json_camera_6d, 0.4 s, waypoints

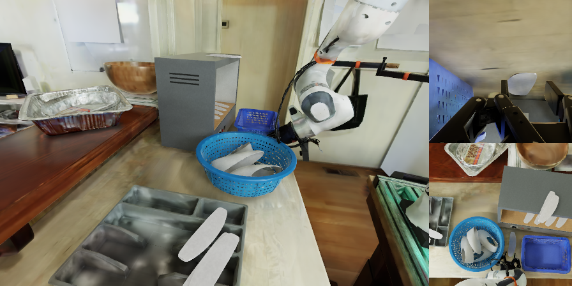R 170 19 832, -75 40 53, -35 44 -83, 43. Camera 401, 4 -90 -44
{"arm": {"position": [0.170, 0.019, 0.832], "rotation": [0.558, 0.809, 0.187, -0.354, 0.435, -0.828], "gripper": 0.043}}

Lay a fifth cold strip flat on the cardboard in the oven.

{"arm": {"position": [0.163, 0.022, 0.838], "rotation": [0.555, 0.818, 0.152, -0.360, 0.400, -0.843], "gripper": 0.043}}
